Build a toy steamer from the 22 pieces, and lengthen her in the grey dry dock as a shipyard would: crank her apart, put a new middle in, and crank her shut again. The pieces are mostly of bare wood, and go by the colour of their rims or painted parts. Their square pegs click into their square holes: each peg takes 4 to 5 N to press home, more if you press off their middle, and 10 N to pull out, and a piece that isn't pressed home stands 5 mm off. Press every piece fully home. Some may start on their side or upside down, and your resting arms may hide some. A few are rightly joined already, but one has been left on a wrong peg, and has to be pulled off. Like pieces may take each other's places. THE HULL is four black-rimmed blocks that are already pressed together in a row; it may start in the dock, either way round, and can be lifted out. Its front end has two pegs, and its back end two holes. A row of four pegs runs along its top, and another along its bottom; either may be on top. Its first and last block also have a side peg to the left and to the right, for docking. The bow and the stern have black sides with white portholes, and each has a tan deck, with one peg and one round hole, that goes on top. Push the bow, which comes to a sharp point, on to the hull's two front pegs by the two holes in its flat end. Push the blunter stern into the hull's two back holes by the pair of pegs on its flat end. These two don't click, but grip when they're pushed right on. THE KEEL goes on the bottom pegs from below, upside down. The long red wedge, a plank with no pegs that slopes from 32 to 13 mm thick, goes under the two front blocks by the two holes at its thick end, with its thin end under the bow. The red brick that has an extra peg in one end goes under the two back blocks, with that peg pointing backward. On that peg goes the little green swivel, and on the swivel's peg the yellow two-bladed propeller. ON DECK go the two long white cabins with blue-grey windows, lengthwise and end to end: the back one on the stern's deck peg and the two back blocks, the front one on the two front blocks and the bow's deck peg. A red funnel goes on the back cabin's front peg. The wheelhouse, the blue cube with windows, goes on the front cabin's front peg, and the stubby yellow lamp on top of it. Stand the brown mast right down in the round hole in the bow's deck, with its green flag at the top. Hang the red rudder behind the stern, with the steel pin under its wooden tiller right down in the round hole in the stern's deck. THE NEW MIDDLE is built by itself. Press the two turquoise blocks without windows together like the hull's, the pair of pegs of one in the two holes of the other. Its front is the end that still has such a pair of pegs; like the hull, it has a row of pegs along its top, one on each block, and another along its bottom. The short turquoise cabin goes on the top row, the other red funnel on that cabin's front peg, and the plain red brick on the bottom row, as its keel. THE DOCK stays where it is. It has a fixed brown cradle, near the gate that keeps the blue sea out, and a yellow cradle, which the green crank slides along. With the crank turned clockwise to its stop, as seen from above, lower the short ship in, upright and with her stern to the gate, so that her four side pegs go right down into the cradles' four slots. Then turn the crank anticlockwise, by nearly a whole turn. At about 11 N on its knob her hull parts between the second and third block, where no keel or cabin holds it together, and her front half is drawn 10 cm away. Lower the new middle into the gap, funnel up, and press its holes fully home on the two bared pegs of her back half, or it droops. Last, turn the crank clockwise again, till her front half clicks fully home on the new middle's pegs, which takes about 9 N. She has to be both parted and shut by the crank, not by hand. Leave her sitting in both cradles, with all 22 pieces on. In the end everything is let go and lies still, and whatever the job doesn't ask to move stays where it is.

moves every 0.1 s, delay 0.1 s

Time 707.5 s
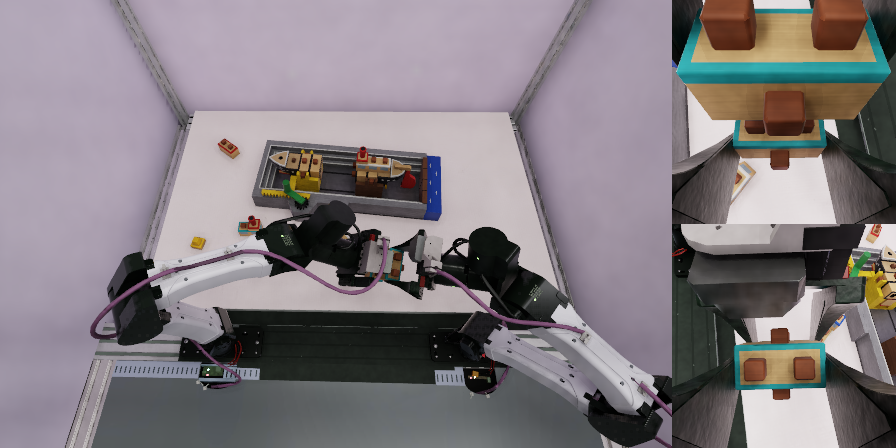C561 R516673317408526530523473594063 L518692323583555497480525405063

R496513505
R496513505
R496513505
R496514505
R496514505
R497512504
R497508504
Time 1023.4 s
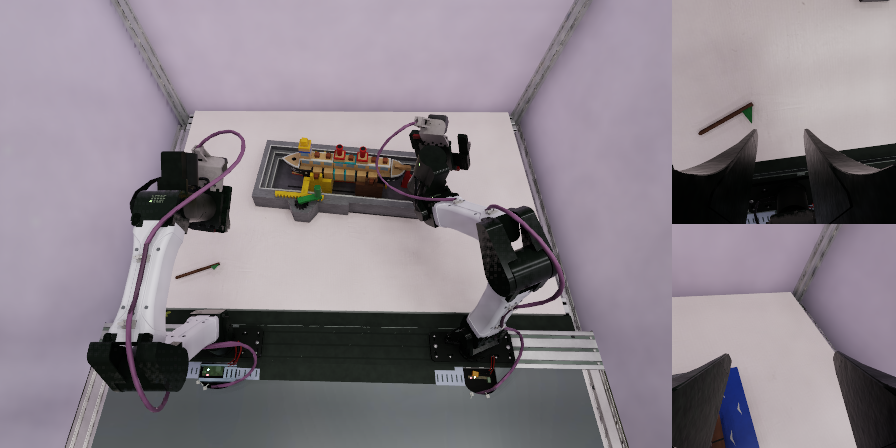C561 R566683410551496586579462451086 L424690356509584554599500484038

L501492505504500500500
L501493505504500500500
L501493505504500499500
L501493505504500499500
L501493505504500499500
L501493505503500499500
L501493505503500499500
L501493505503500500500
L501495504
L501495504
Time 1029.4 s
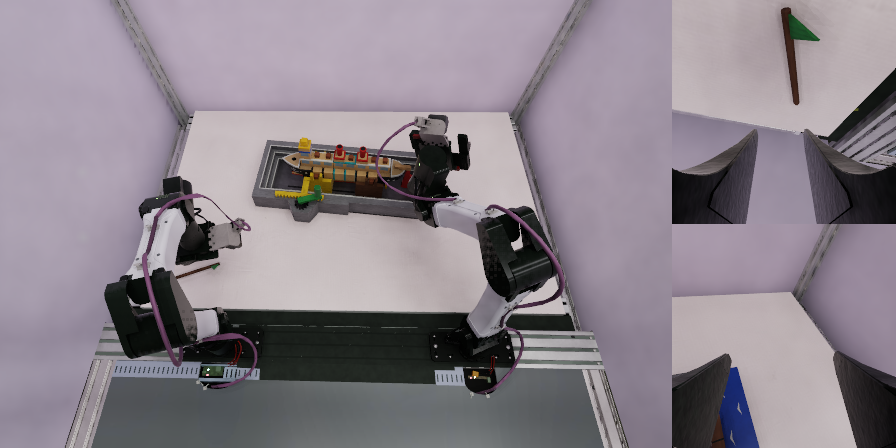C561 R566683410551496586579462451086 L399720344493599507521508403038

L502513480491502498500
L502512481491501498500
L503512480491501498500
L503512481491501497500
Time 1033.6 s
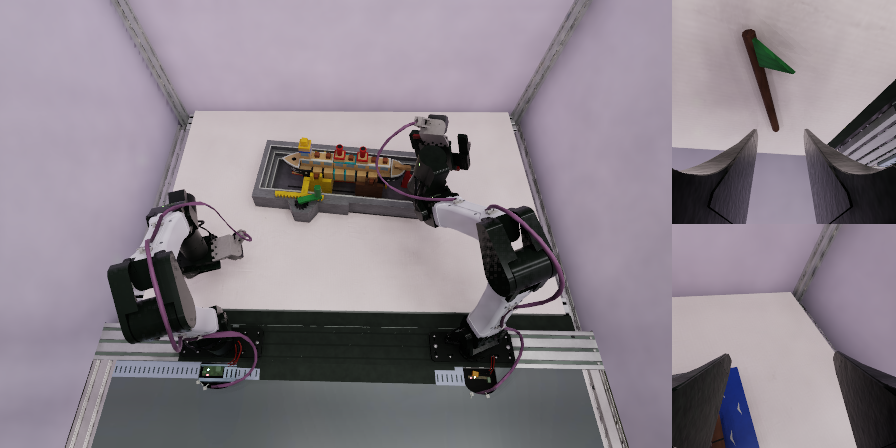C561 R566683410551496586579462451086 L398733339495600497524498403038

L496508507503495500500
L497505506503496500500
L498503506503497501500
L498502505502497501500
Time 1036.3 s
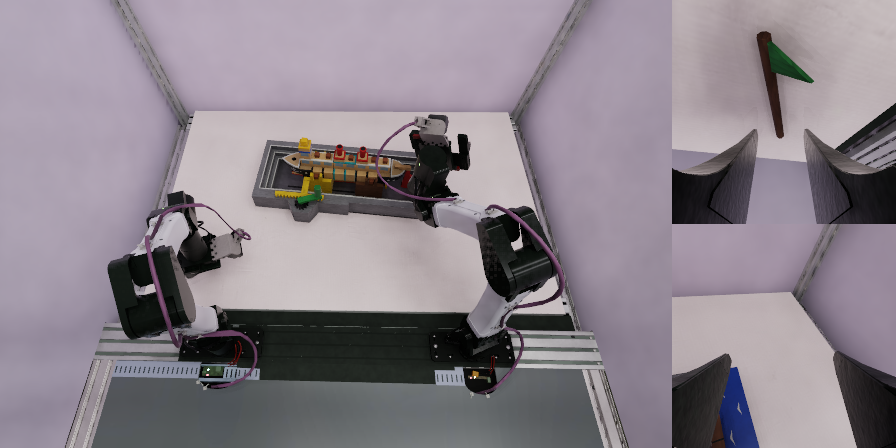C561 R566683410551496586579462451086 L396735341494600499527501404038

hold
L500503501
L500506501
L500506500
L500507499
L500507499
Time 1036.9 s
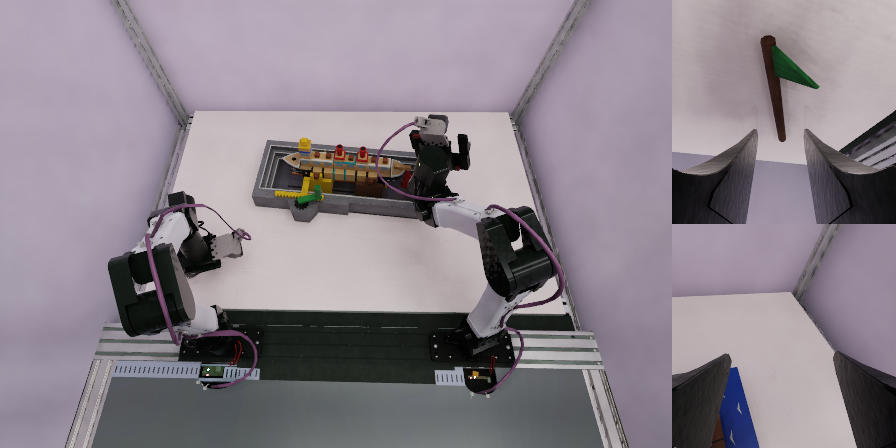C561 R566683410551496586579462451086 L396736341494600499528501404038

L500506499
L500504499
L500502499
L501501499
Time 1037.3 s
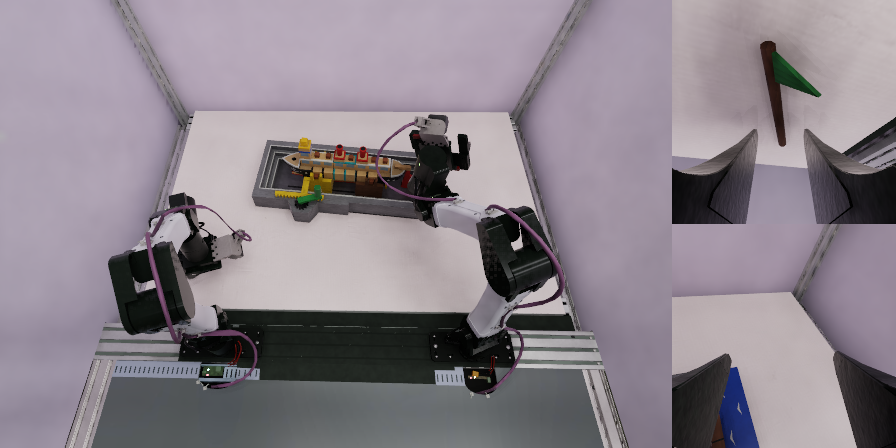C561 R566683410551496586579462451086 L396737341494600499528501404038

L501501498
L501501498
L501501498
L501501498
L501501498
L501501498
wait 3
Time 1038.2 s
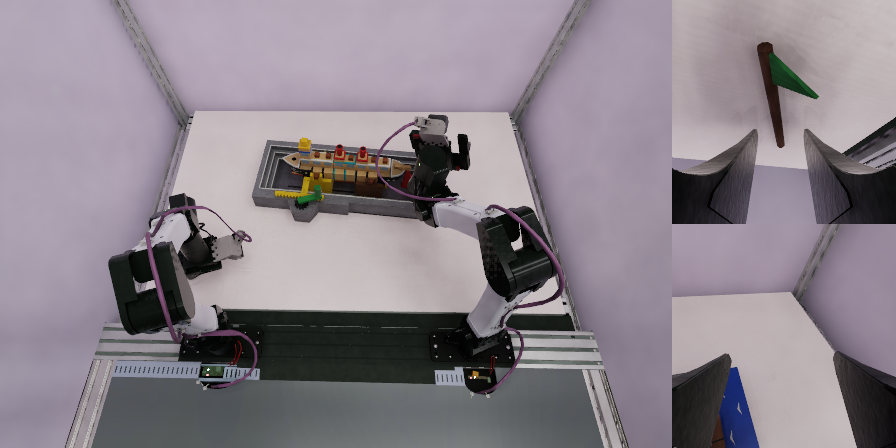C561 R566683410551496586579462451086 L396737341494600499528500404038

hold
L500500500500500500462
L500500500500500500462
L500500500500500500477
hold
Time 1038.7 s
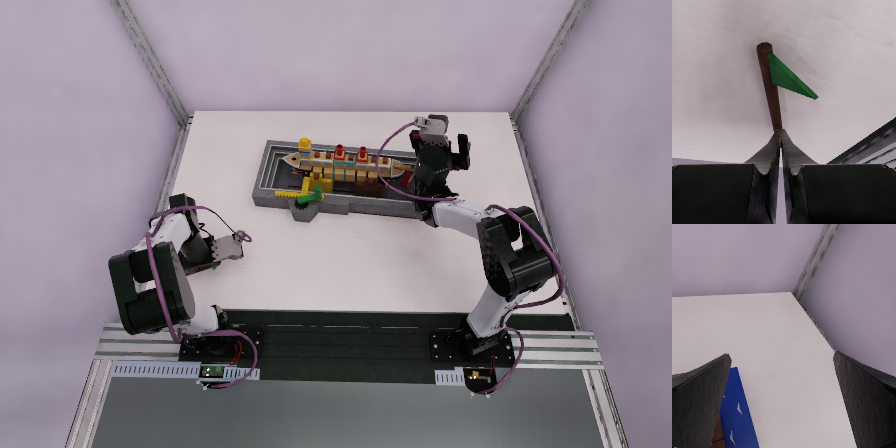C561 R566683410551496586579462451086 L396737341494600499528500404000

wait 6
L500500501500500500518
L500500501500500500518
L500500501500500500516
hold
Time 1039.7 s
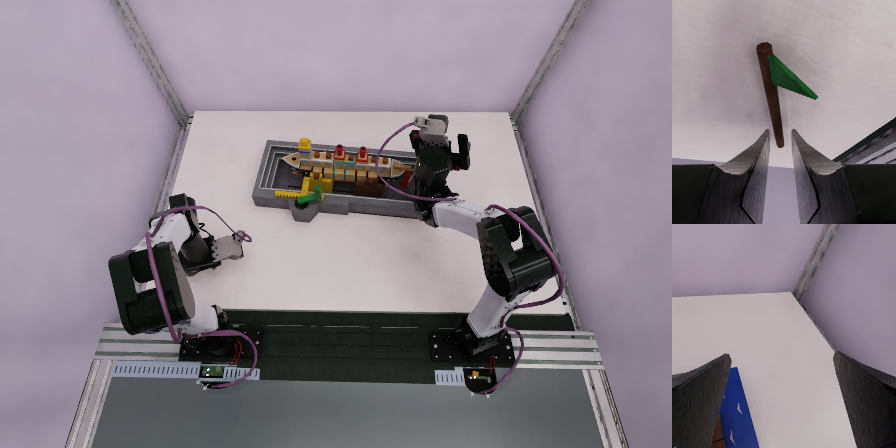C561 R566683410551496586579462451086 L396737341494600499528500404018

hold
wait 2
L500499501500500500519
L500499500500500500519
L500491501500500500514
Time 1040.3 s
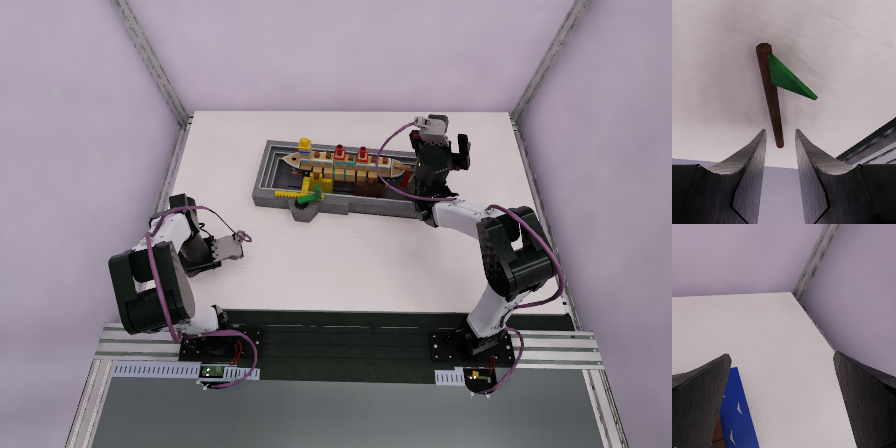C561 R566683410551496586579462451086 L396738341495600499528500404036

L501484501
L502471501
L502458502
L501457502
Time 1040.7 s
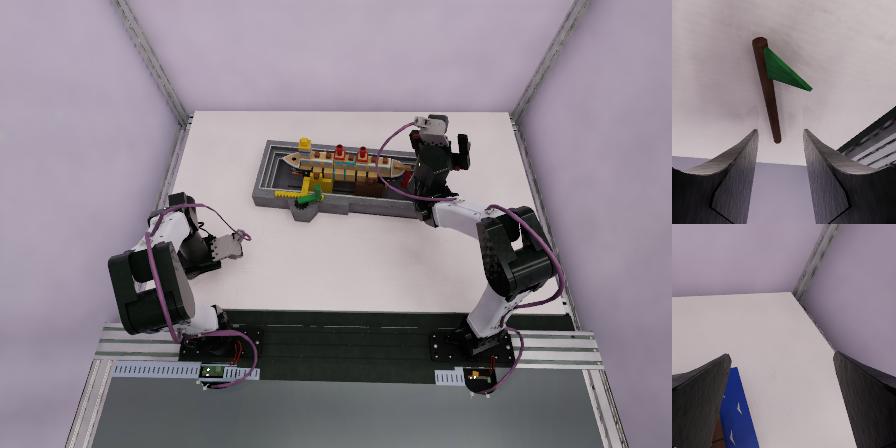C561 R566683410551496586579462451086 L396733341495600498528499404037

L503462499
L504477495
L504486494
L502490497
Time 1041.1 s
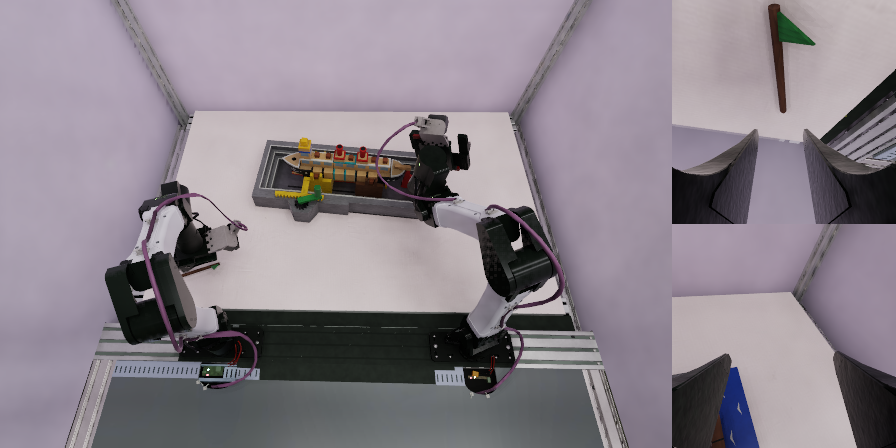C561 R566683410551496586579462451086 L396726341495600498529500404037

L501491500
L501491502
L500491503
L500491503
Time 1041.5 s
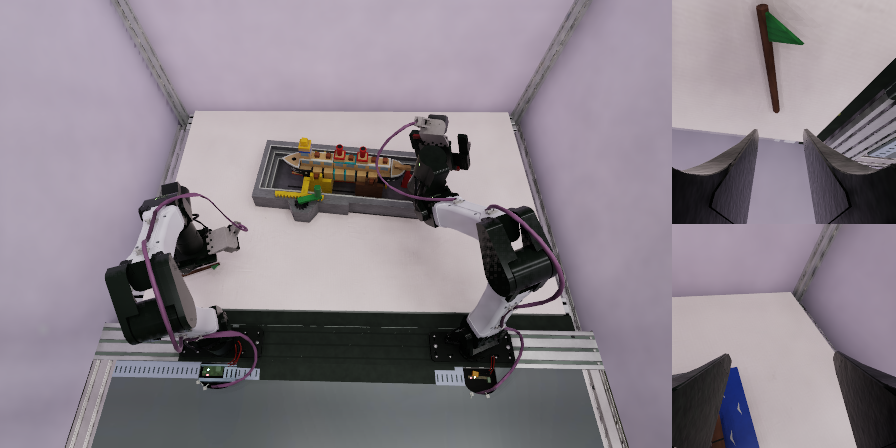C561 R566683410551496586579462451086 L397726340495600497529498404037

L500491503
L500491503
L500491503
L500491503
L501494502
L501497501
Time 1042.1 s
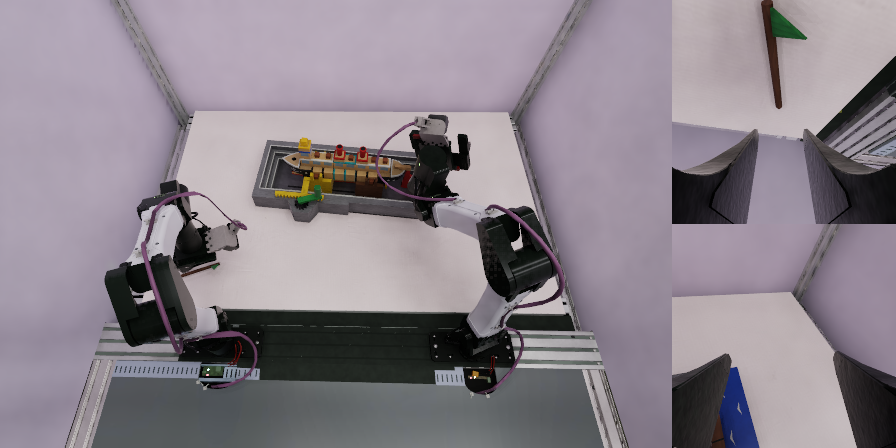C561 R566683410551496586579462451086 L396724341494600499529500404037

hold
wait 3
L500499501
hold
hold
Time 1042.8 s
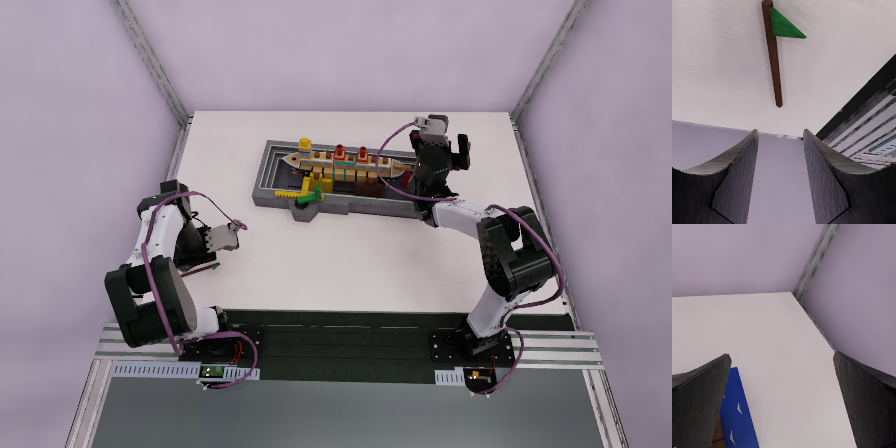C561 R566683410551496586579462451086 L397724341495600499528500404037

hold
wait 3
L504495502502495498500
L509490504505491496500
L515484507508485493500
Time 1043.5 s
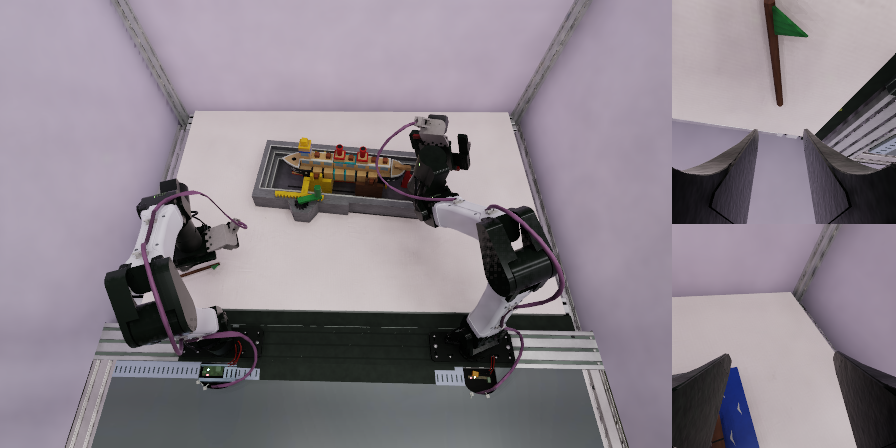C561 R566683410551496586579462451086 L397722341495600499531501405037

L520481508510482491500
L524479508511479489500
L526479508511477488500
L527480508511476487500
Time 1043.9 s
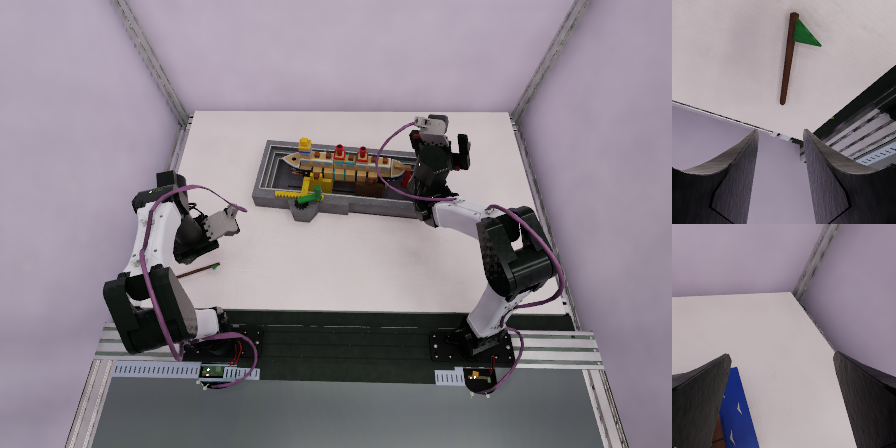C561 R566683410551496586579462451086 L401716345500600510547509412037

L527480508511476486500
L527479509511476486500
L527478510511476486500
L527478511512476486500
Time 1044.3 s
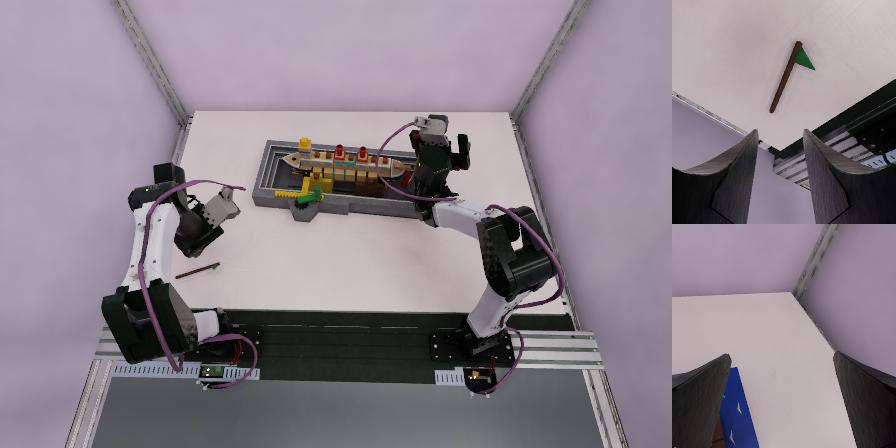C561 R566683410551496586579462451086 L407709347506598520566512426037

L526478512512476486500
L526478512512475486500
L525477515513475486500
L525476516513475486500
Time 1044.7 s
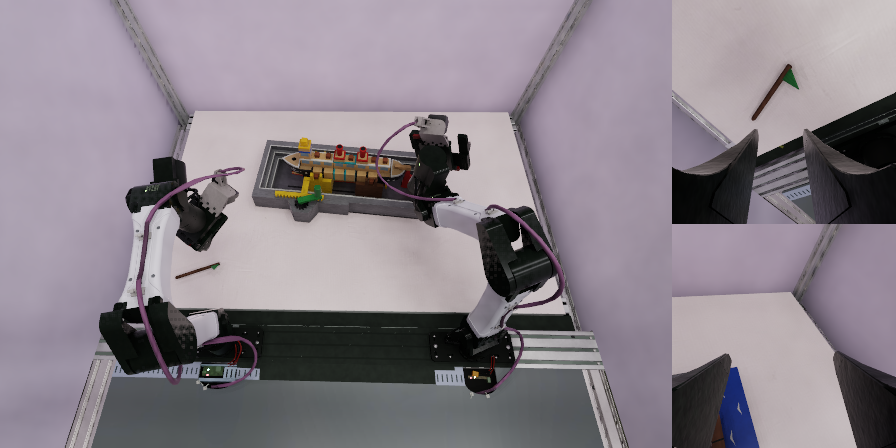C561 R566683410551496586579462451086 L414702349509594531582511443037

L524475518514475486500
L523474520515476486500
L523474521516476487500
L520475521515477488500
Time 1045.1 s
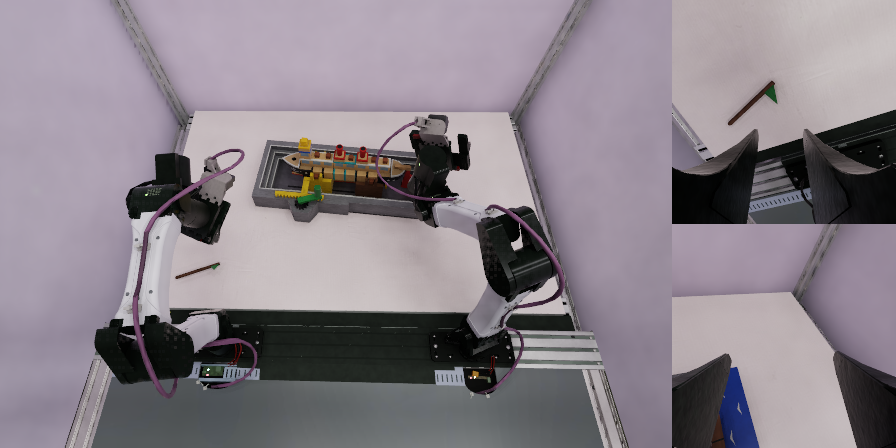C561 R566683410551496586579462451086 L420695351511590542593506464037

L517476521515479490500
L510480520512483493500
L505485518511486495500
L501489516509491497500
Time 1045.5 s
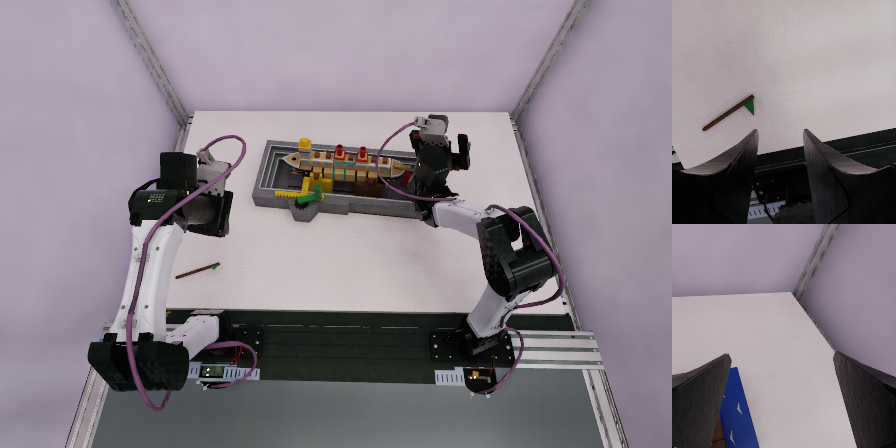C561 R566683410551496586579462451086 L425690353511586550598500479037

L499491515508494498500
L499493514507496500500
L498493514507498500500
L498494514507498501500
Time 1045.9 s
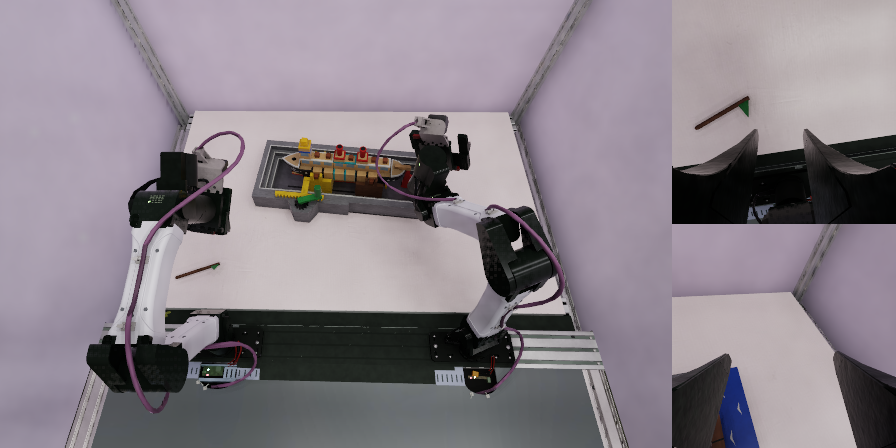C561 R566683410551496586579462451086 L425690354510585551599498483037

L498494514507499501500
L498494514507499501500
L498494513506499501500
L498494513506499501500
L498494513506499501500
L498494513506500501500
L499494513506500501500
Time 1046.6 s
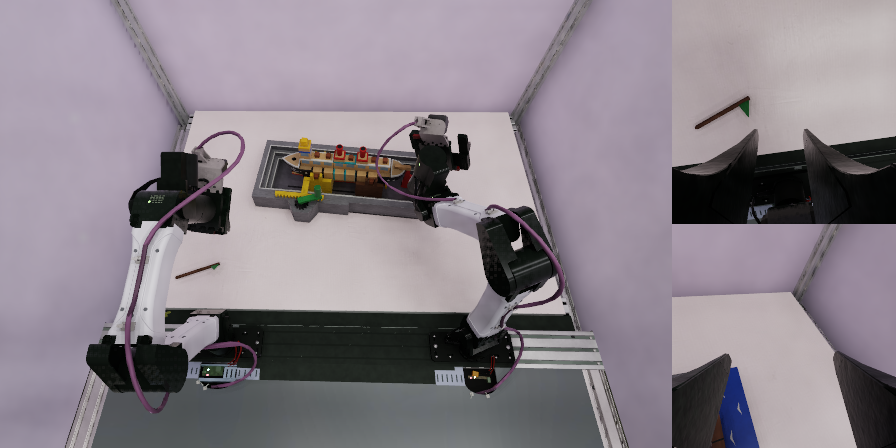C561 R566683410551496586579462451086 L425690354509585552599499484037

L499494512506500500500
L499495511505500500500
L499495511505500500500
L499495510505500500500
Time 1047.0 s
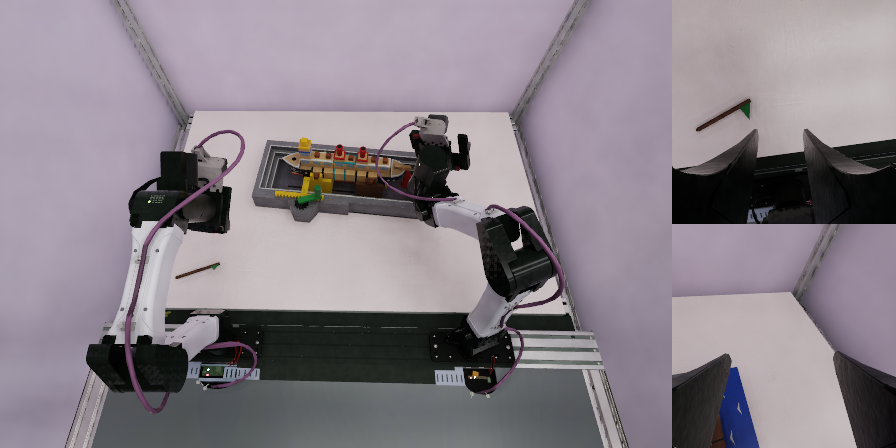C561 R566683410551496586579462451086 L425689355509584553599499484037

L499495510505500500500
L499495510505500500500
L499495510505500500500
L499495510505500500500
L499496509504500500500
L499497506
L500498503
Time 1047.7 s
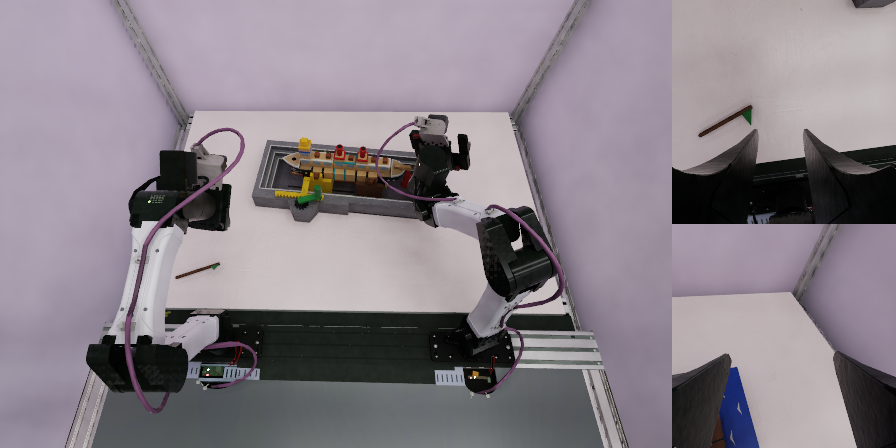C561 R566683410551496586579462451086 L425688357509582556599500484037

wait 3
L496505499498504503500
L492511497495509505500
L487519494491514508500
L483527491487518510500
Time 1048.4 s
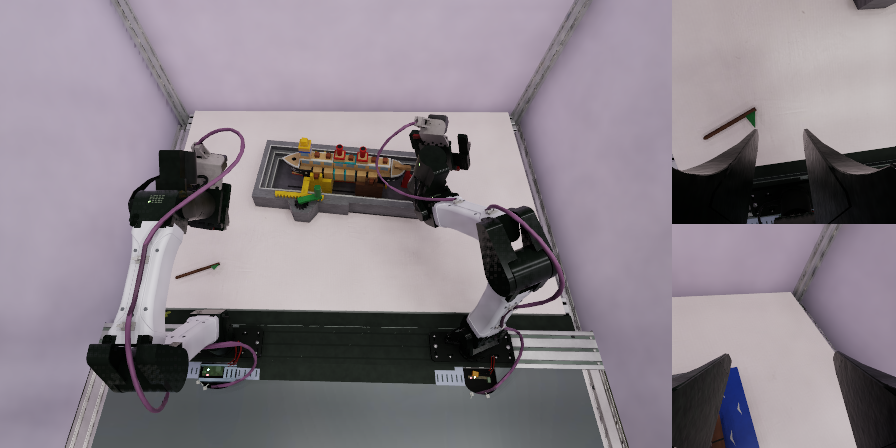C561 R566683410551496586579462451086 L423689357508583555598503480037

L484532487484522511500
L484535484483524511500
L485537481481525510500
L484540479480525510500
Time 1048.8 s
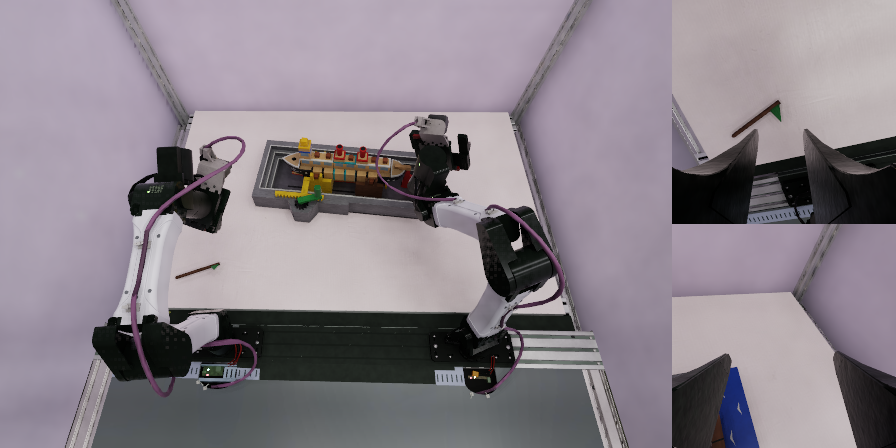C561 R566683410551496586579462451086 L417695357507589546592512463037

L484540477479525510500
L484540476480525510500
L483539476480525511500
L481538476480524512500
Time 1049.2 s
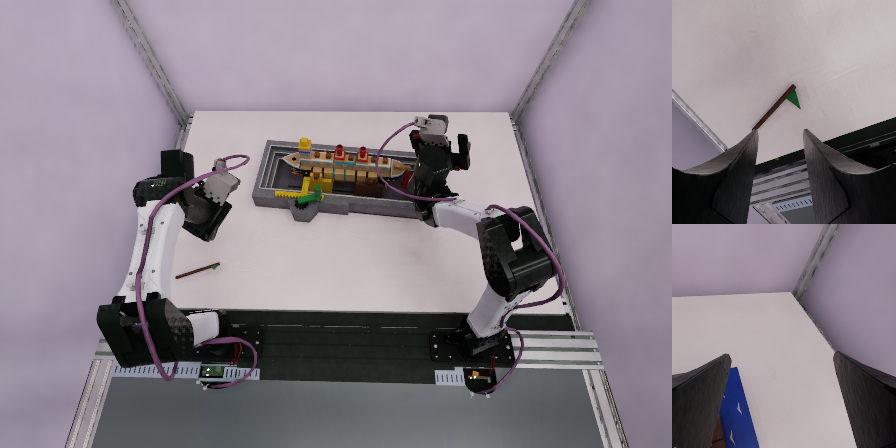C561 R566683410551496586579462451086 L414704354507594532580514442037

L480538476479524512500
L479537476479523512500
L478536476479523512500
L478534476480523512500
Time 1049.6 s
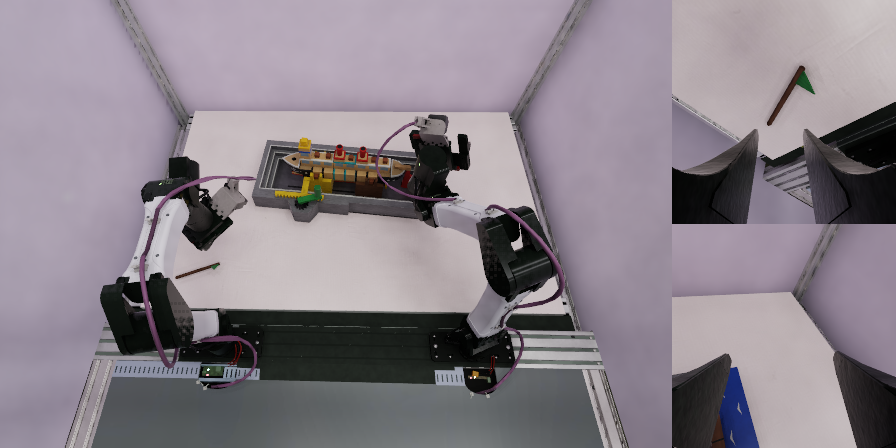C561 R566683410551496586579462451086 L409713351501598517565513425037

L483526480484518509500
L484524481485516508500
L486522482486514508500
L486523480486513507500
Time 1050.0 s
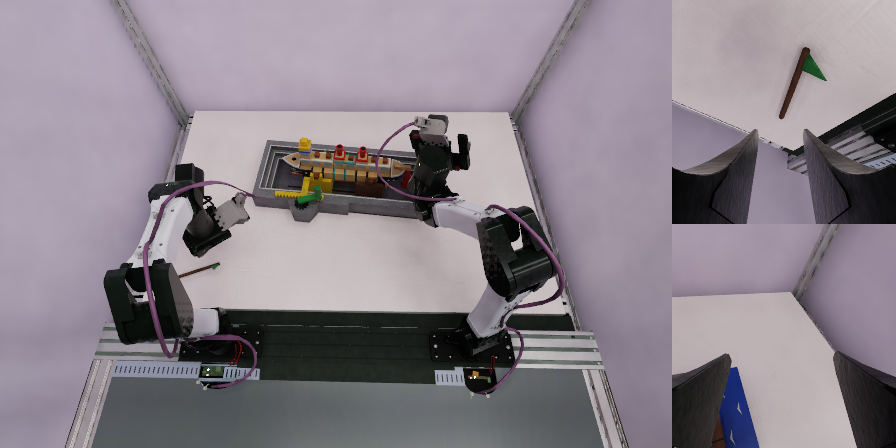C561 R566683410551496586579462451086 L405719349494599510551511415037

L489520479486511506500
L491517481488510505500
L492516481488508504500
L492517480487508504500
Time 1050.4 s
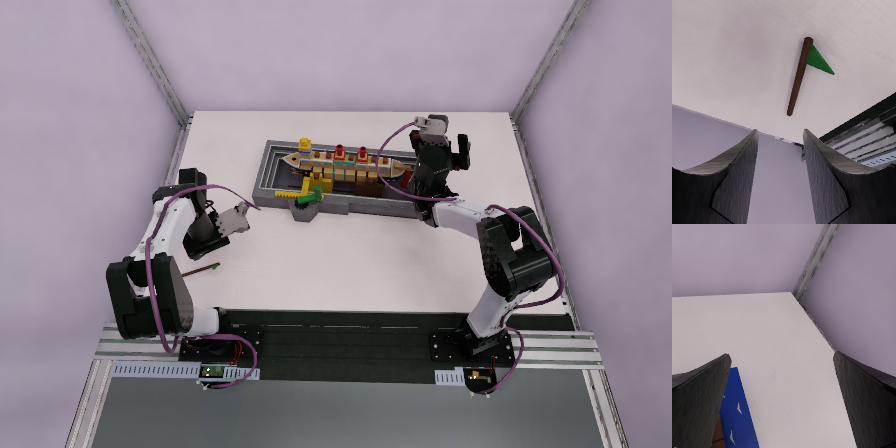C561 R566683410551496586579462451086 L402722348489599506543510410037

L492518479487508504500
L494516479488506503500
L495515479488506503500
L495514480488505503500
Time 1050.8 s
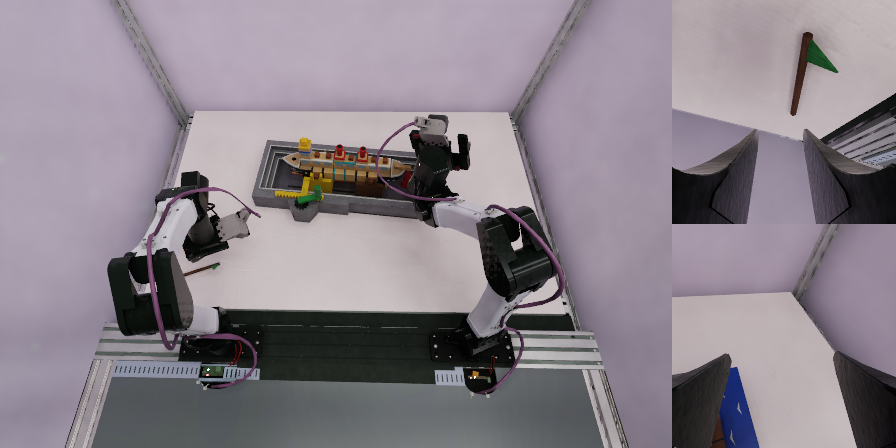C561 R566683410551496586579462451086 L400724348486599503537508408037

L496513480489504502500
L497512480489503501500
L498510480490502501500
L499509480490502501500
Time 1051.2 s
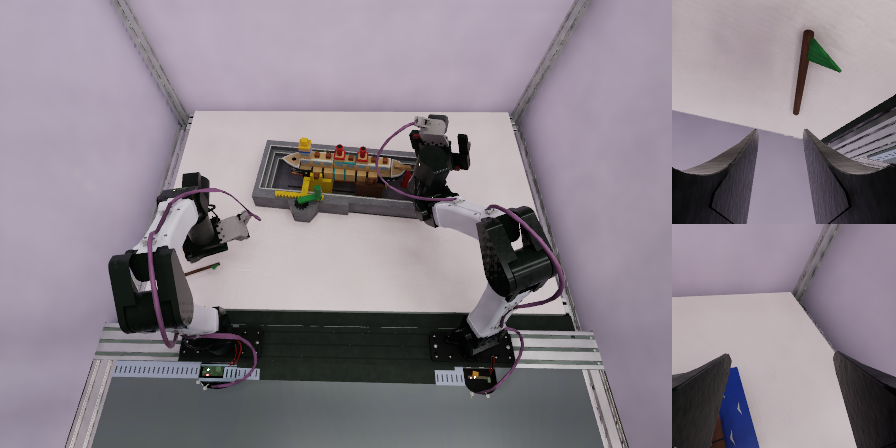C561 R566683410551496586579462451086 L400725348485599502535508407037

L499509479490501501500
L500509479490501500500
L500509479490501500500
L500510480490501500500
L500510480491501500500
L500509480491501500500
L500509479490501500500
L500509479490501500500
L500509479490501500500
L500500500500500500500
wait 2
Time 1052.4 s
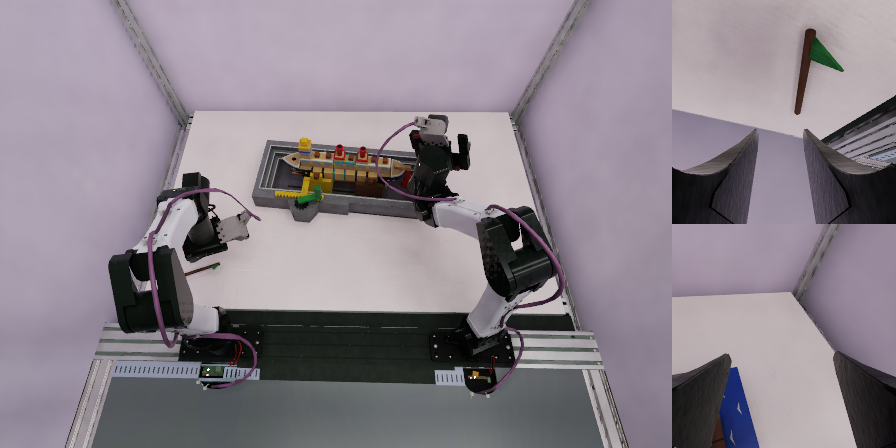C561 R566683410551496586579462451086 L399725349484599504535509407037

L501501495
L501501492496500500500
L501501492496500500500
L501501491496500500500
L500501494497500500500
L499500497499500500500
L499500499
hold
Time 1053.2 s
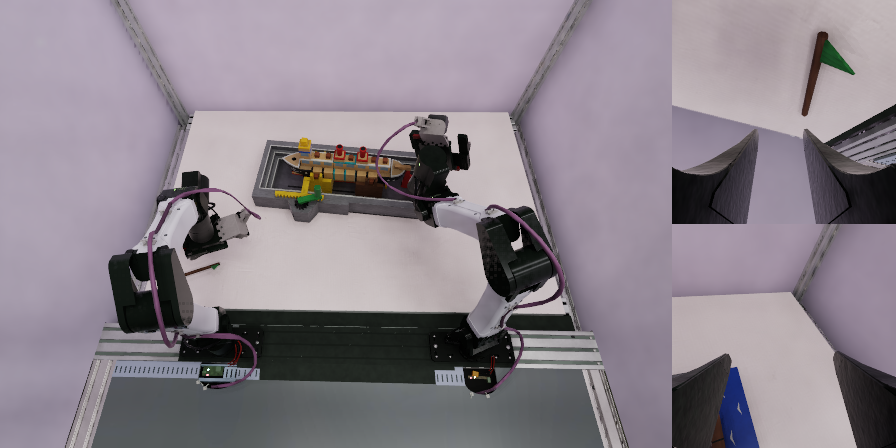C561 R566683410551496586579462451086 L399725350484599506535512407037

L500500497
L501502495
L501502494
L501502494
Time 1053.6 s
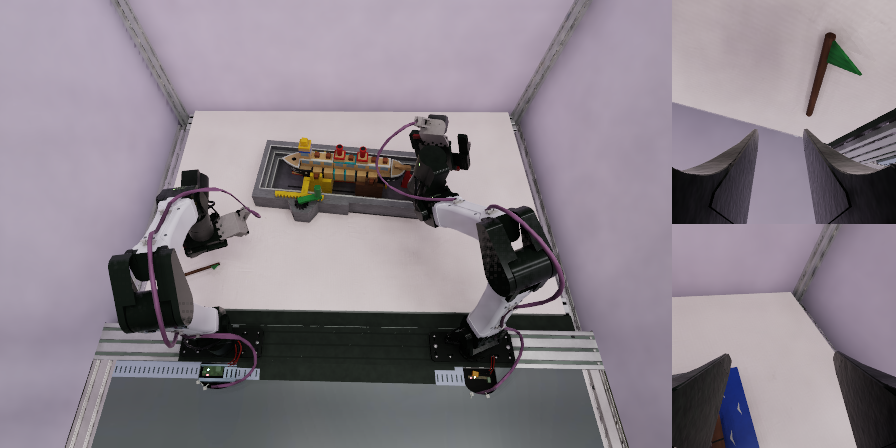C561 R566683410551496586579462451086 L399724351484598508535513407037

L500502493
L500502493
L501502493
L501502493
L501502493
L501502493
L501502493
L500502493
L500502494
L500502495
L501502495
L501502495
L500502495
L500502495
L500502495
L501502495
L501502495
L500502495
L500504489495500500500
L501506485493500500500
L501507482492501499500
L501507482492501499500
L500508480491501500500
L501509479491501500500
